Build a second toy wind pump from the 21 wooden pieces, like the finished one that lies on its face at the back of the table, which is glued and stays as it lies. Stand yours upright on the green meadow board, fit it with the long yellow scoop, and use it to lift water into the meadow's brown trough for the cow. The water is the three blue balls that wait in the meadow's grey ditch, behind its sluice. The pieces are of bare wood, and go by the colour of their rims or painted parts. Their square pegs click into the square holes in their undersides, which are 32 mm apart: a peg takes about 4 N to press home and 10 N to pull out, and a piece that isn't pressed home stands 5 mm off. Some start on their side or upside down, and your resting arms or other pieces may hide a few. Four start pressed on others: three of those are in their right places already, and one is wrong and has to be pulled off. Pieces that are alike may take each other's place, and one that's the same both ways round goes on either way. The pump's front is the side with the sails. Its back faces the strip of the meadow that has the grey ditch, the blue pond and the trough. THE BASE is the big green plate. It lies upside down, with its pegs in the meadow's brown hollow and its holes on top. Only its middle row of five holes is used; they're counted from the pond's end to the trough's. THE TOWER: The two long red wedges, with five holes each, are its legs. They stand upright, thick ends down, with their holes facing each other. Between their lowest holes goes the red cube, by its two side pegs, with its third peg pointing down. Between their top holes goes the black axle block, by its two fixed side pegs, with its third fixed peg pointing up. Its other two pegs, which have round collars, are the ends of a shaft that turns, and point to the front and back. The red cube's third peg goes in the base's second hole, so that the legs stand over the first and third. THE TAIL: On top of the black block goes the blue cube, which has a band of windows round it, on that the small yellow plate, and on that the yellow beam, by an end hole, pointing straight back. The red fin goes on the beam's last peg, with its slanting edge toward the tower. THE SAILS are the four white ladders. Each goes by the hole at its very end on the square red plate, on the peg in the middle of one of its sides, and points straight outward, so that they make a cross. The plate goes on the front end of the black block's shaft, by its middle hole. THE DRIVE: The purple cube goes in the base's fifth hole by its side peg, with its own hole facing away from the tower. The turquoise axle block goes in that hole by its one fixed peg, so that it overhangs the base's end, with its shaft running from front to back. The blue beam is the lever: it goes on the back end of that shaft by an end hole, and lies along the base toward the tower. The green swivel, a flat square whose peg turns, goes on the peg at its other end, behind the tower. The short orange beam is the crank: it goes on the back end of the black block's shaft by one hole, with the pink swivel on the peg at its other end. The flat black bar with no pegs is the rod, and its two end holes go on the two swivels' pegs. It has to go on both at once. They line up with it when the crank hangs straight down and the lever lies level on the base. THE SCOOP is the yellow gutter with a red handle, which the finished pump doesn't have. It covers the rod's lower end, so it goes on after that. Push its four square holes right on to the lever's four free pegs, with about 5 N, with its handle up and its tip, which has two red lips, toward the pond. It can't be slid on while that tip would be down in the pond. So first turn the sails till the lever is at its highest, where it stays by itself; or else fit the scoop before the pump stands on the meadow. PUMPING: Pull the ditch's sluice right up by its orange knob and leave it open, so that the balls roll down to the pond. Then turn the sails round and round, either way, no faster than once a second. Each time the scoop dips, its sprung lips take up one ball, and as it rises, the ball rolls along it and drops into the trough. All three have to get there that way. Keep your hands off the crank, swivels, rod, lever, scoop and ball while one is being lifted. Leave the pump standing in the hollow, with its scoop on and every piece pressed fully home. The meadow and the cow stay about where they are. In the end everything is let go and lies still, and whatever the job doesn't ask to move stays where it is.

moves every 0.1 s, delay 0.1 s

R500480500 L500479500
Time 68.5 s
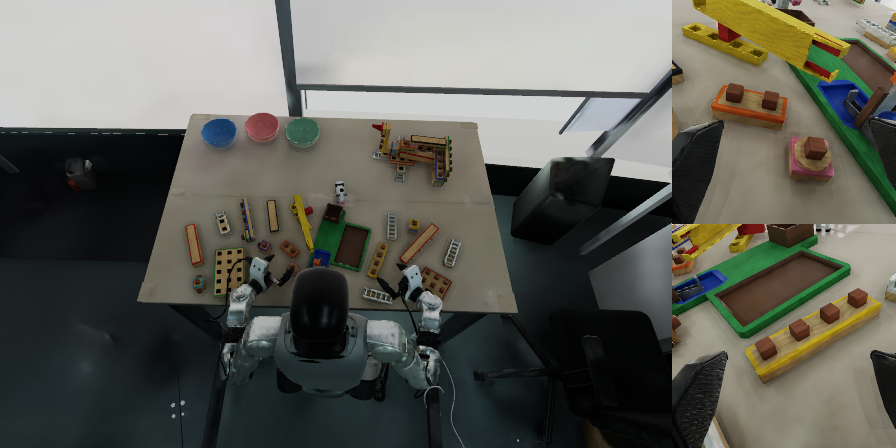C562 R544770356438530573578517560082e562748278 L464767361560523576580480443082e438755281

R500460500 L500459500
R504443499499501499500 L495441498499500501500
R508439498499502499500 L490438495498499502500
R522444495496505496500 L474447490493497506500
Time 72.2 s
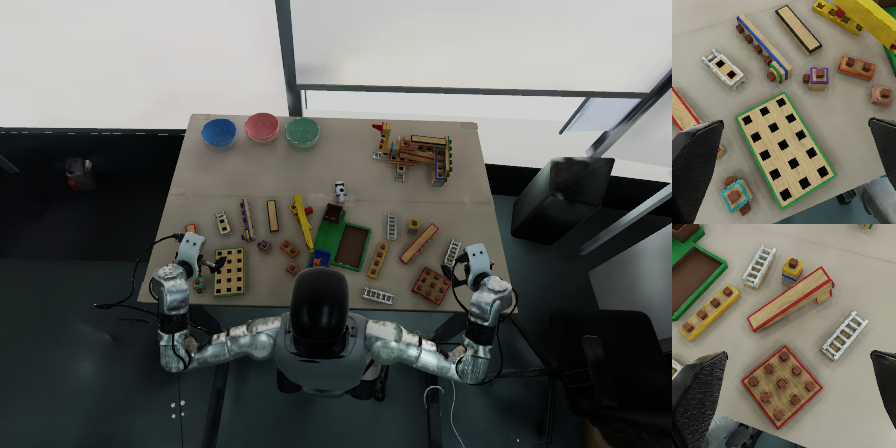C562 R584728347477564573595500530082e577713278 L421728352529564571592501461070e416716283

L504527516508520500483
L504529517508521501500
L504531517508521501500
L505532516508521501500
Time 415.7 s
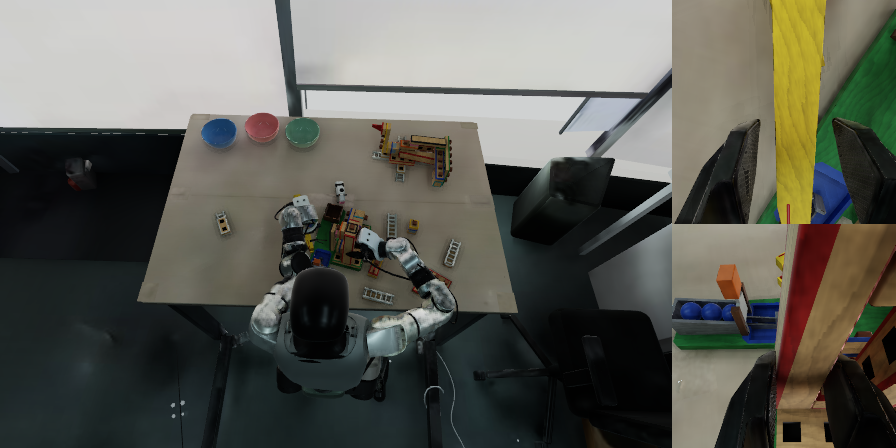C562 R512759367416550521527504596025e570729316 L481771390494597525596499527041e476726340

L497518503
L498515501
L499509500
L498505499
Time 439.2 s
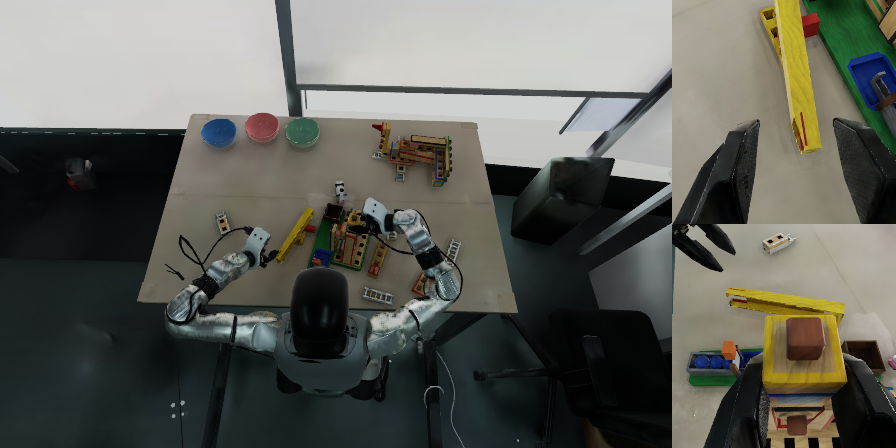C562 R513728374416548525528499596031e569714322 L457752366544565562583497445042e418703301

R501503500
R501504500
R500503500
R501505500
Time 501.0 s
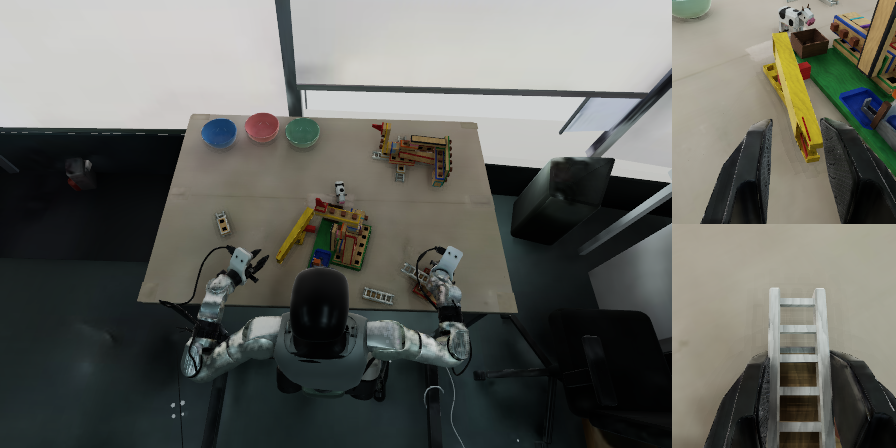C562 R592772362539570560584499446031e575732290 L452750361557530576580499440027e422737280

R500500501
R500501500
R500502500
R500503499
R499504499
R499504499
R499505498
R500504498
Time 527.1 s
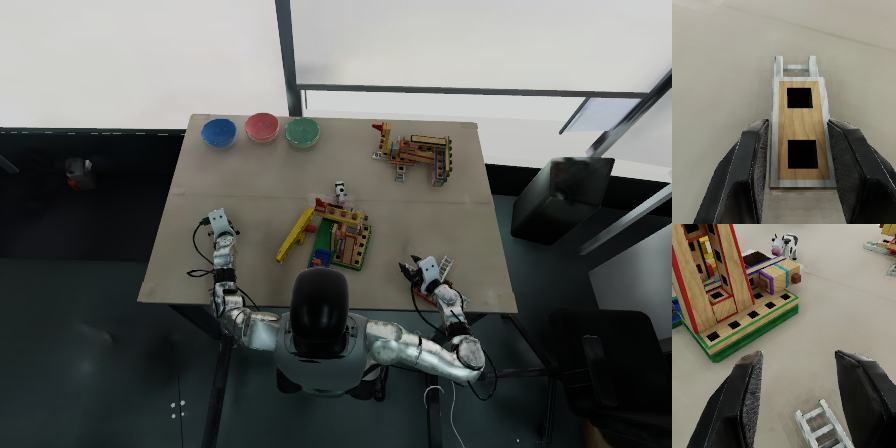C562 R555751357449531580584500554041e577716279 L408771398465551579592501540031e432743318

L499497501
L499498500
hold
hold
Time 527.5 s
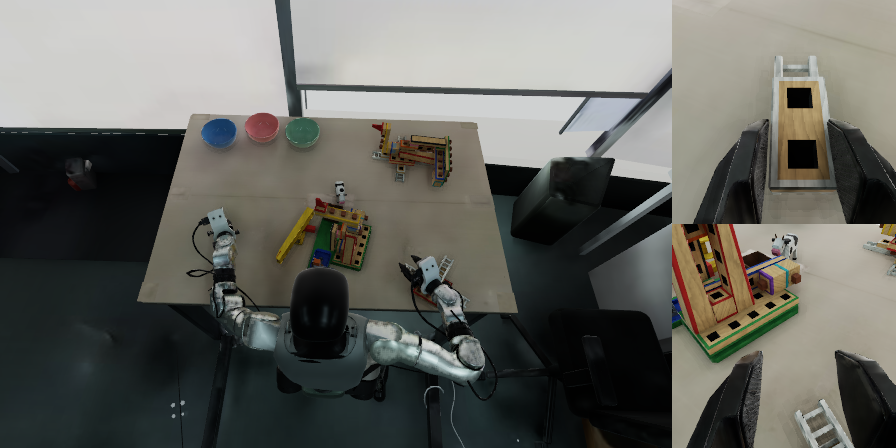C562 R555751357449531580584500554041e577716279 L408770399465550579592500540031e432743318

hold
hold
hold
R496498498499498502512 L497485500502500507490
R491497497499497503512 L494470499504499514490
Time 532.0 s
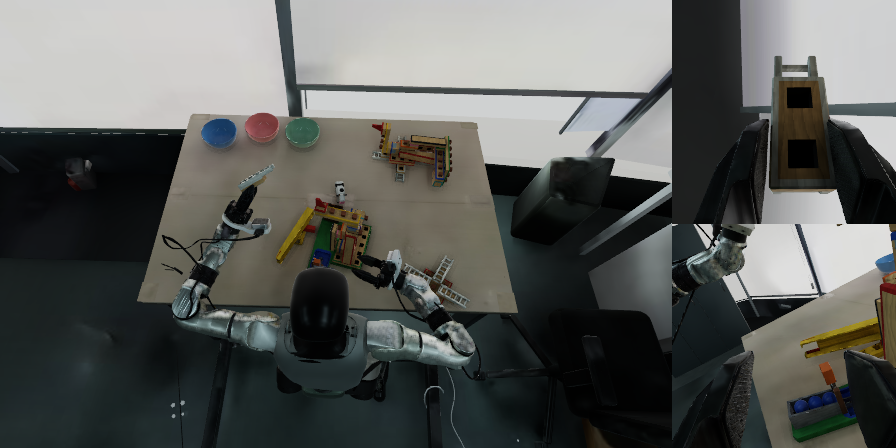C562 R515735346407491535529540587051e577728289 L458685375557434550500560580031e418714308

R485496494498493505500 L528517482505510519490
R485496493498494505500 L526521481505510520490
R485496493497494505500 L525524480505510520490
R485496494498494505500 L522528480504510519490
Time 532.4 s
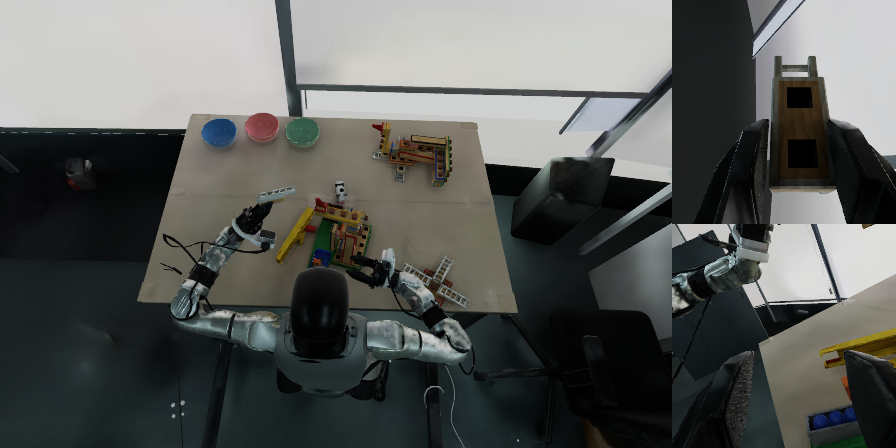C562 R510733345406485529520542588051e576731292 L468692367577448536498554584031e417712307

R485496494498493505500 L520530481503510518490
R489498495498495503500 L512522488502506512490
R490498495498495503500 L510523488502506512490
R488497495498495504500 L511528486502507513490
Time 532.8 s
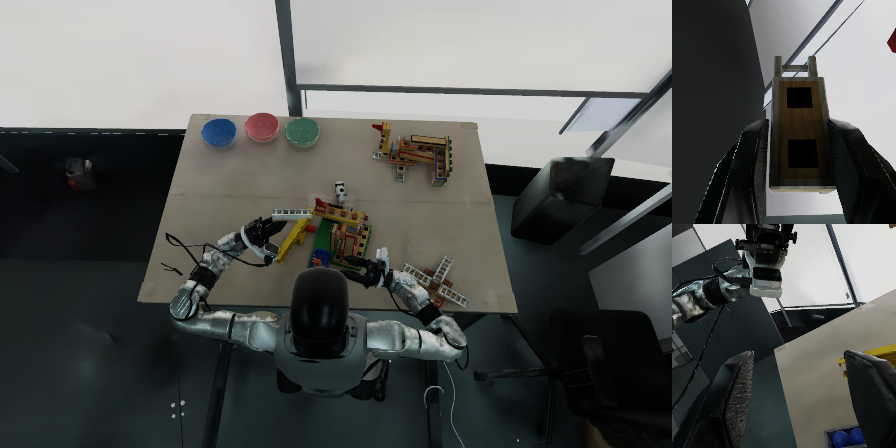C562 R507732344405480524513544589051e574734294 L474701360589461525498551586031e417711306

R489497495499495503500 L509525488502506512490
R488498495499495503500 L509527487502507512490
R487497495499495503500 L509530486502507514490
R487497496499496503500 L508529487501506512490
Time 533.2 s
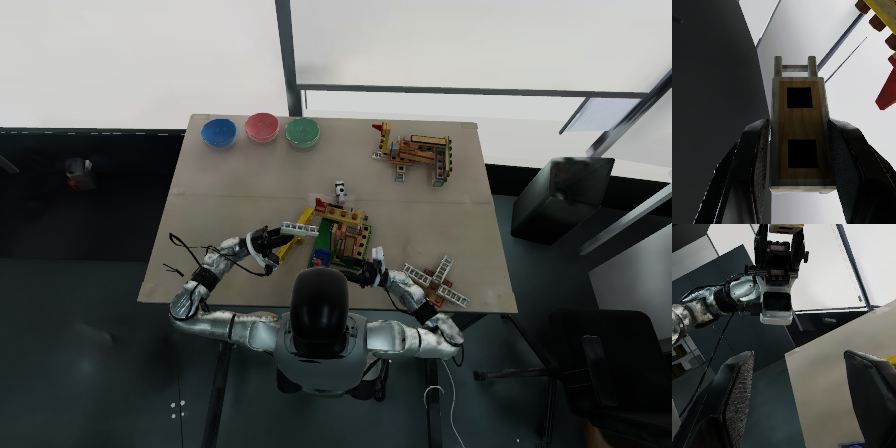C562 R503730343405475520507545589051e573736296 L479710354596476514500548587031e417711306

R487498497499496502500 L509530486501507513490
R486497497499496501500 L509529487501507512490
R486498496499497501500 L508528488501506512490
R491500496 L504518493501503507490
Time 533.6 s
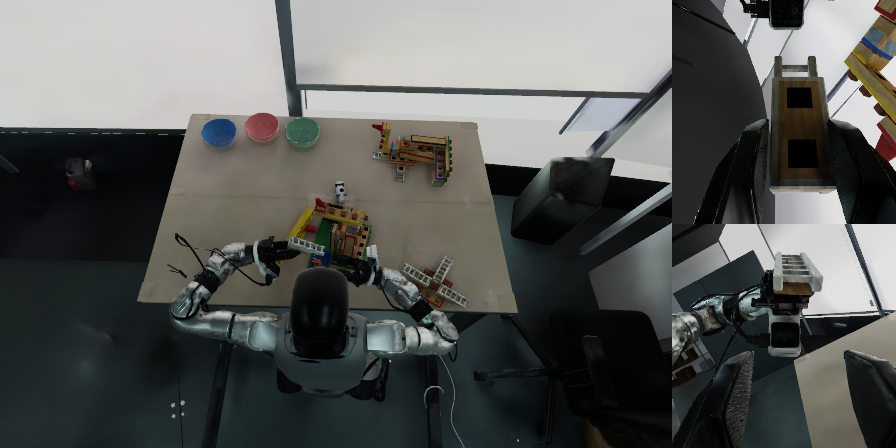C562 R499729344405473518503546589051e571738299 L482721348599490504501548588031e417712306

R492499496 L503515495501502506490
R492499497 L503514496501502506490
R492498497 L503514496501503506490
R493499497 L503512497501502505490
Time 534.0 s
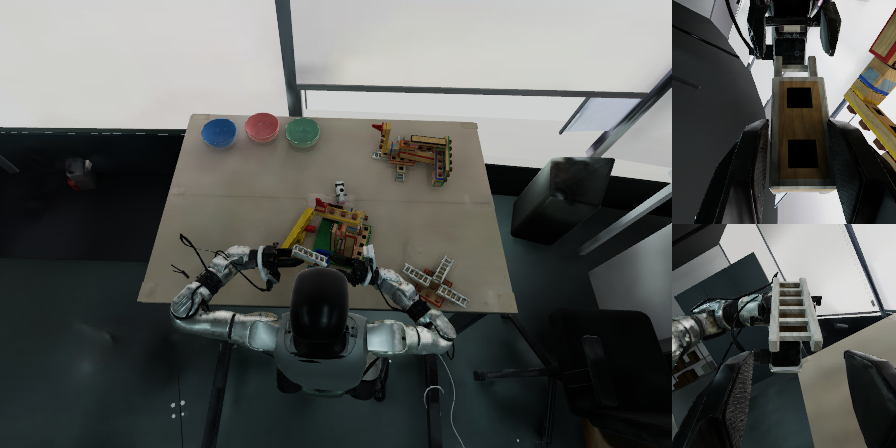C562 R497728344406472518503547588051e571739300 L484726345600498499502547588031e417712306

R494499497 L502510499501501503490
R494499497 L501508499501501503490
R495499497 L501508500501501503490
R495499497 L501508499500501503490
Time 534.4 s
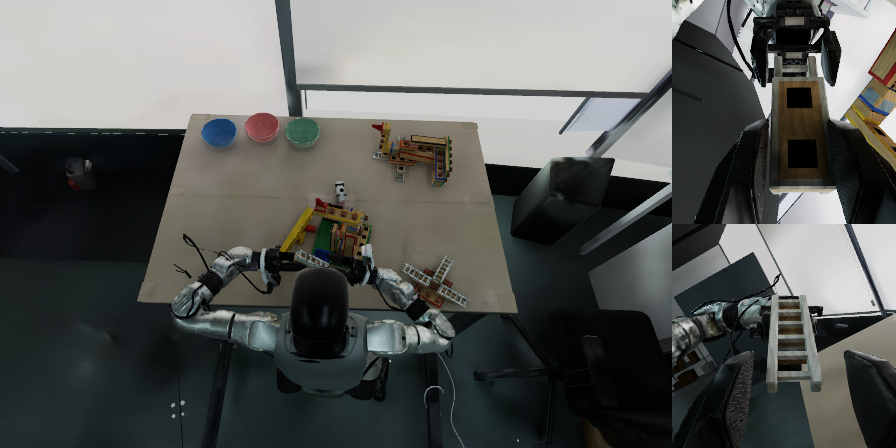C562 R496728344406472518503547588051e570740300 L485729343600503496503546589031e417713306

R495500497 L502508499500500503490
R495500497 L501505501
R496500497 L499503502
R497500497 L498501504
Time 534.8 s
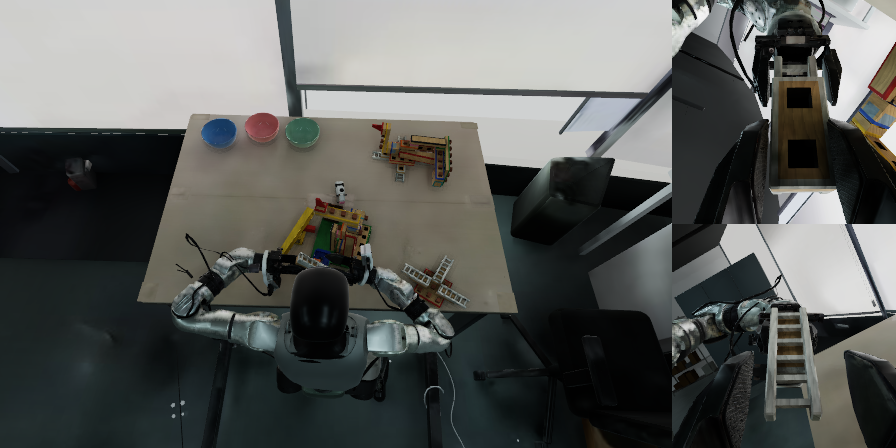C562 R496728344406472518503547588051e570740301 L485730342600506494503546589031e417713306

R497500497 L498500504
R497500497 L498500504
R497500497 L498500504
R498500498 L499500503
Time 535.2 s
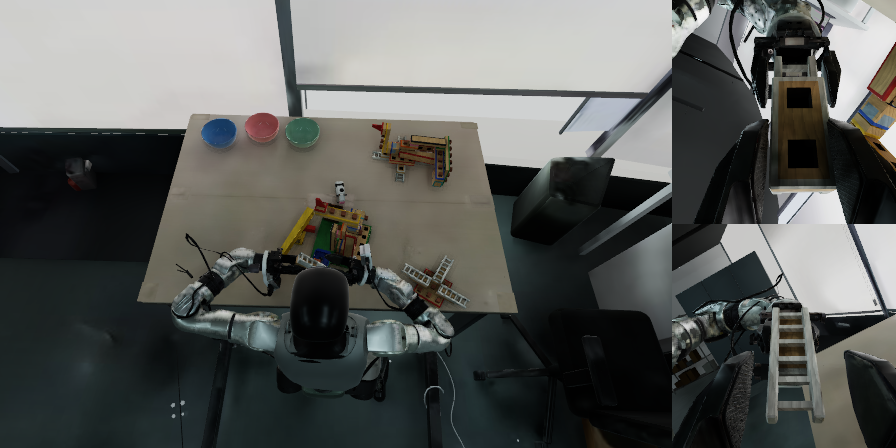C562 R495728343405473517502547588051e570740301 L485731342600506494503546589031e417713306

L499500502
hold
hold
hold
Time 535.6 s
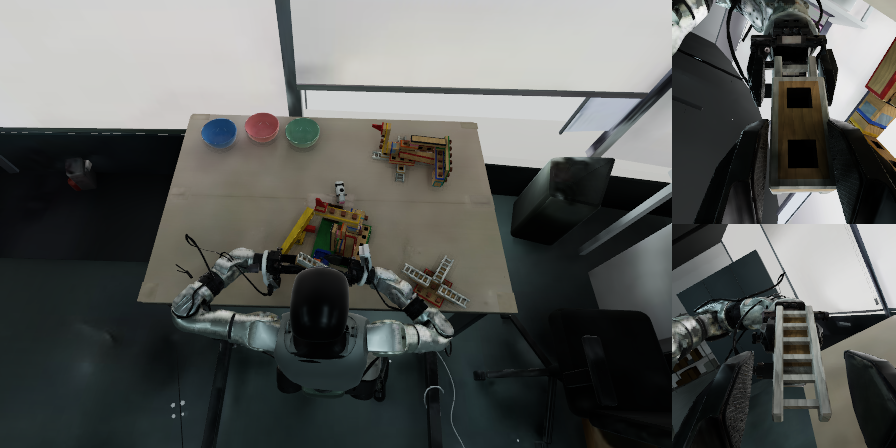C562 R495728343405473516502547588051e569741302 L485731342600506495502546589031e417714306

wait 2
R491500500
R484501500
R482502500
R489503500
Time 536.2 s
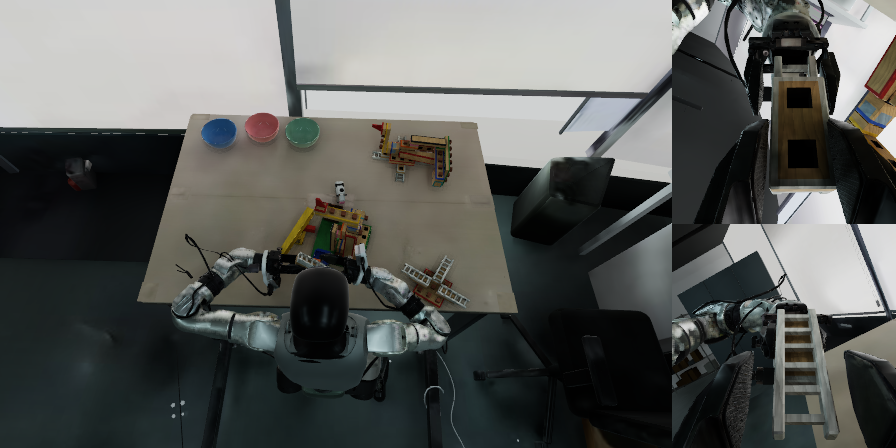C562 R490728343405472516501546589051e568742303 L485731342600506495502546589031e417714306

R491502500
R491501501
R490499501
R491500501
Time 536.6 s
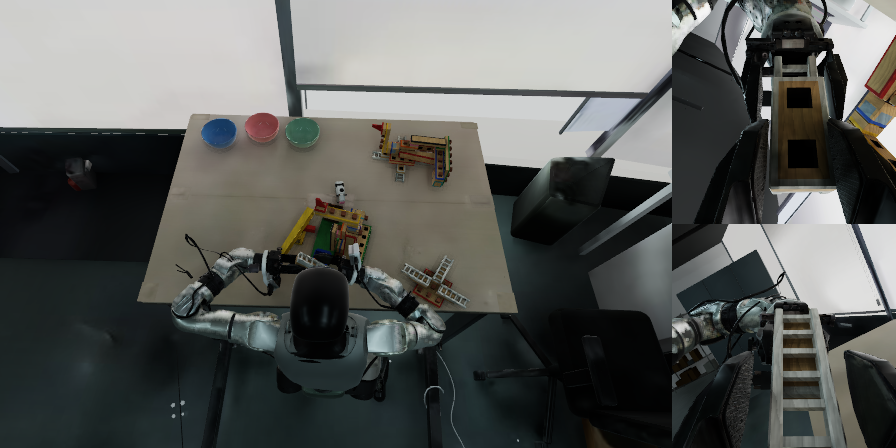C562 R487727344405472516501546589051e565744305 L485731342600506495502546589031e417714306

R495501500
R495500501
R494499501
R493499501
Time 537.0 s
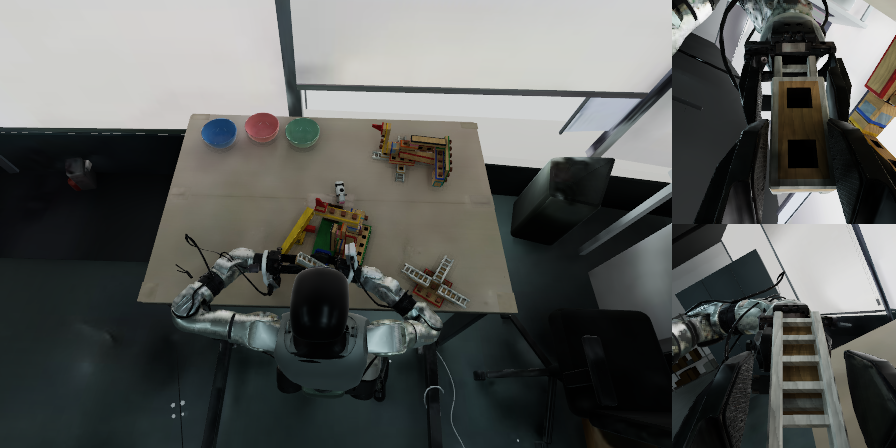C562 R485727344405472516502546589051e564745307 L485731342600506495502546589031e417714306

R496500501
hold
R500501501500500500460
R500501500500500500460
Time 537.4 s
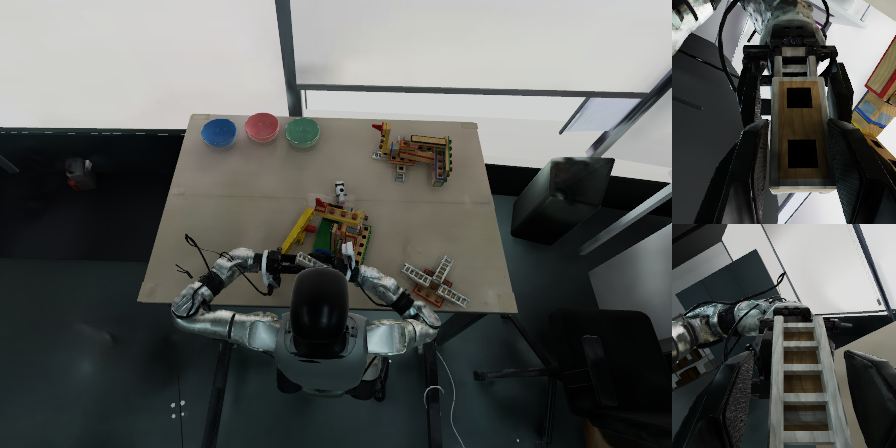C562 R484727344405473516502547588039e563745308 L485731342600506495502546589031e417714306

R500500500500500500461
R500500499500500500469
R500500499500500500469
R500500499500500500469
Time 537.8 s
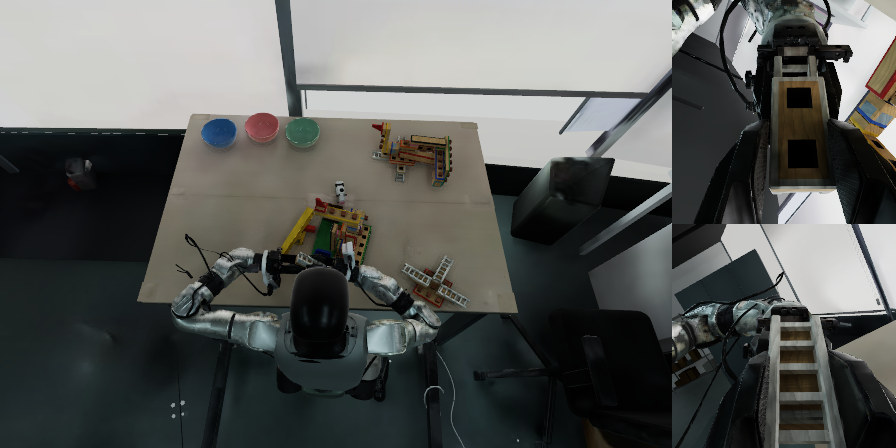C562 R484727344405473517502547588031e563745308 L485731342600505495502546589031e417714306

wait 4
L500500501500500500523
L500500501500500500523
L500500500500501500519
hold
hold
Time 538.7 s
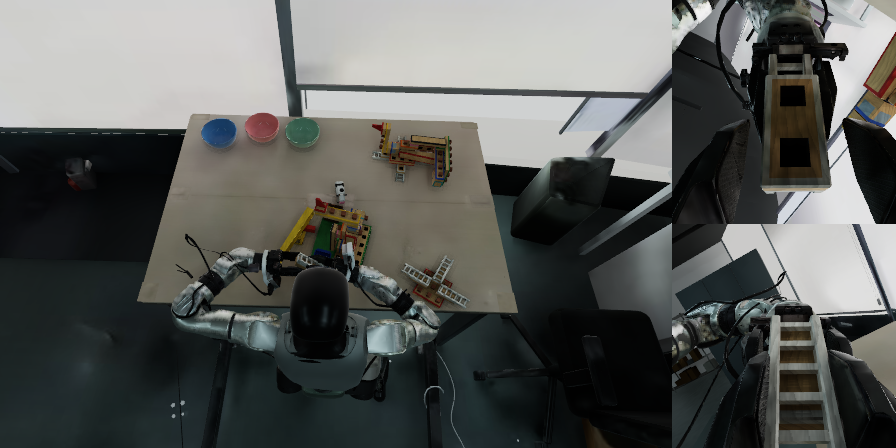C562 R484727344405473516502546589031e564745307 L485730343600505495502546589052e417714306

hold
hold
R511505500499507497490 L489500500
R522509499498514494490 L477499500
R528508497498519493490 L471501502495497497500
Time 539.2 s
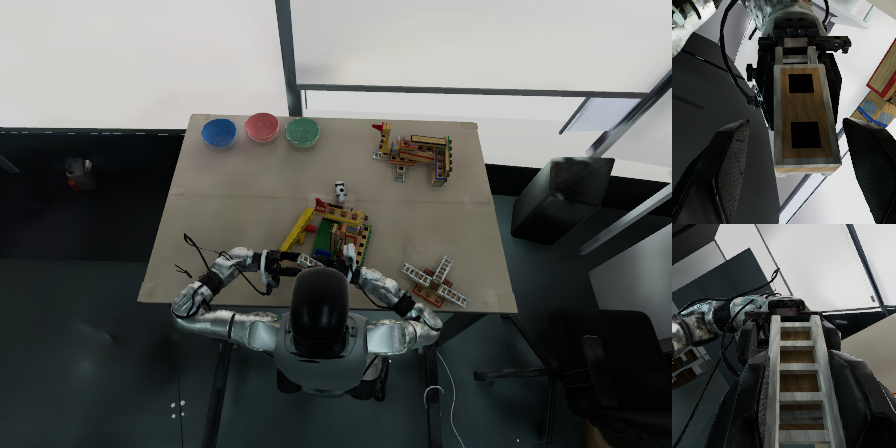C562 R488731344406478524511550586031e566744302 L482730342600506494503546589052e417713306

R528504496500519493490 L472501503489495493500
R528504496500519493490 L478502504483493491500
R528505497500519493490 L482503505481493491500
R528505497501519493490 L485504505480494490500
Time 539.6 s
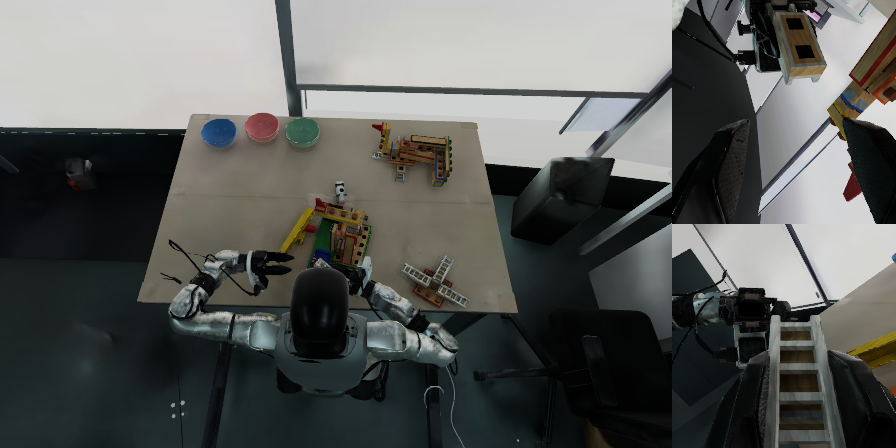C562 R498735342413490547536551578031e572737288 L474731344600498500502560580052e417711304

R529505498501519493490 L487504505480494490500
R530505498501519492490 L488505505480493490500
R530505498500519492490 L489505505480493490500
R529506497500519492490 L489505505480493490500
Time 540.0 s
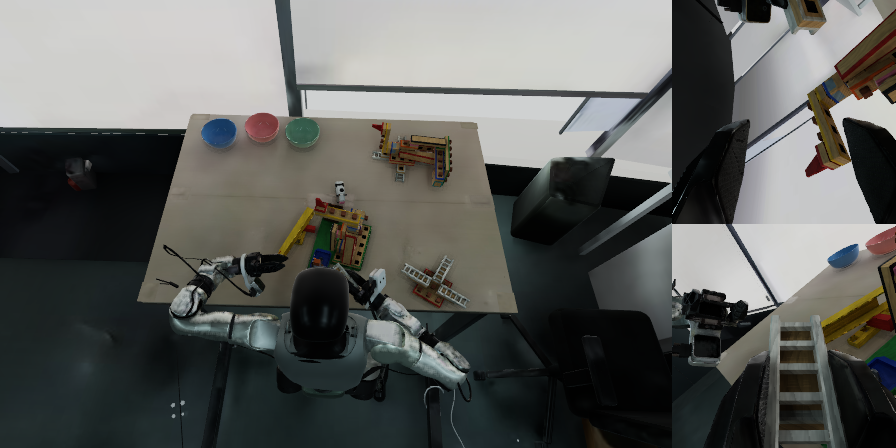C562 R509740340426501567559549564031e573729275 L470733346599488509504577564052e417712304

R529506497501519492490 L489505505480493490500
R530507497501519492490 L490505504479493490500
R530507497500520492490 L490505505479494490500
R530508497499519492490 L491505505480494490500
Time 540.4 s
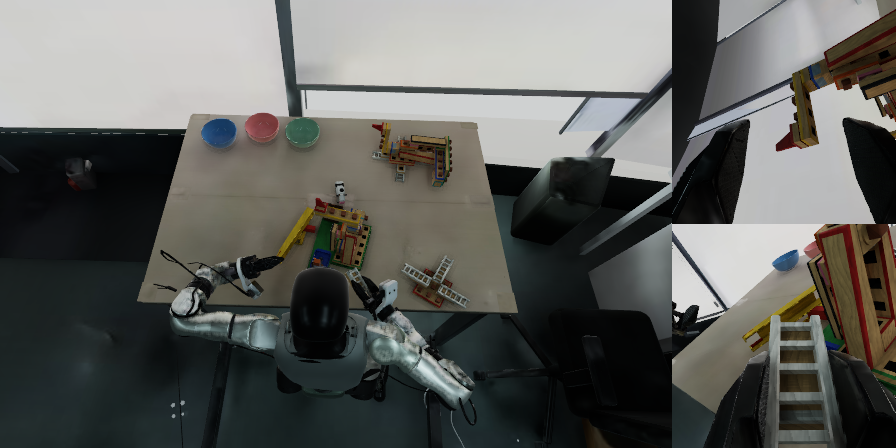C562 R521744339445510583578543546031e571723266 L467734347596481519508589545052e417713304

R530509496499519491490e493485484 L490506505480493490500
R531510496499519491490e493487486 L490506505480493490500
R531511495498520492490 L490507505479493490500
R532513494497520492490 L491507505479494490500
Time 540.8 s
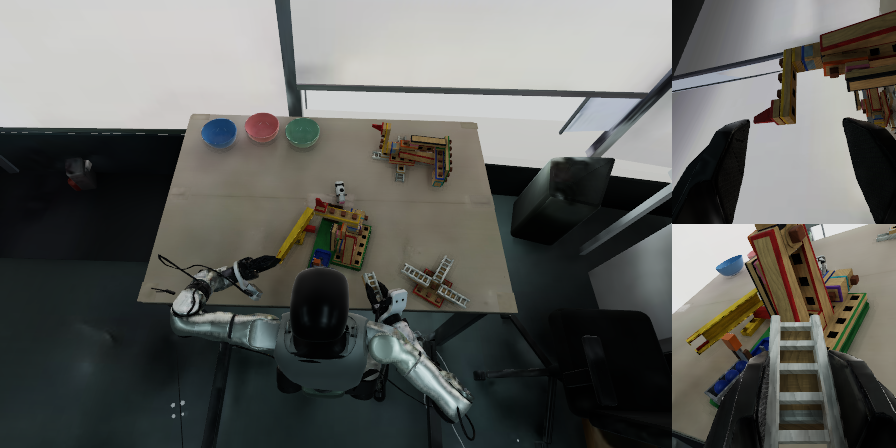C562 R532747337468516593590535525031e567719259 L464735349592477531516596525052e417714304

R531514494496520492490 L491507504479494491500
R532514493496519492490 L490507504479493491500
R532514493496519492490 L490507504479493491500
R533515493496520491490 L489507505479493490500
